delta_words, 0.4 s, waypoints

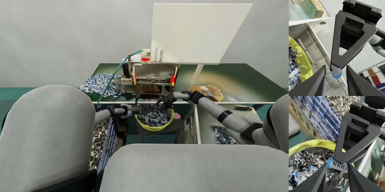R 74 497 378, -79 59 -18, -57 -58 59, 31. L 57 502 373, 100 0 9, 5 -82 -57, 31. Base. Camera 588, 0 72 69, 100 0 0

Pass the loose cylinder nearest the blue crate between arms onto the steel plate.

R right 0 tipaway 0 close 30 L right 3 close 31 B500500500
